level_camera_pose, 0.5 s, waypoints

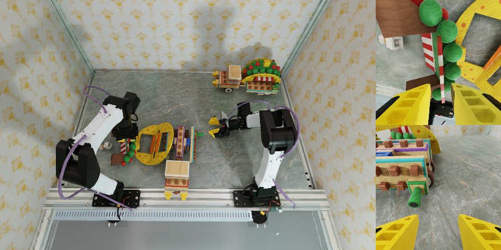R 122 902 497, -95 32 5, 6 2 100, 47. L -262 825 395, -15 99 -5, 98 16 15, 24. Camera 954, 1 87 49, 100 -1 0
R531725374405532505506502600047 L435706349485599495598516515024

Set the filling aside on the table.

R531725374405532505506502600046 L434713350487599496598514517024
